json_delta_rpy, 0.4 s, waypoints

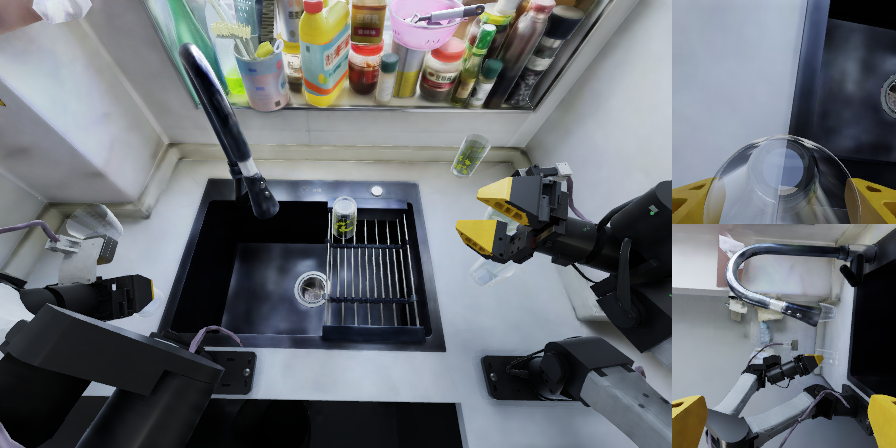R 195 -133 260, 36 93 -3, 7 -6 -100, 82. L 117 432 106, 43 -4 -90, 14 -98 11, 60. Camera -20 59 584, 51 1 -86, 2 -100 0

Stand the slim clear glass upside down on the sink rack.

{"right": {"position": {"x": -7.6, "y": -1.0, "z": -1.1}, "rotation": {"roll": 3.6, "pitch": 4.5, "yaw": 1.8}, "grip": 0.86}, "left": {"position": {"x": 34.0, "y": -154.5, "z": 38.0}, "rotation": {"roll": -22.9, "pitch": -2.2, "yaw": 0.4}, "grip": 0.48}}
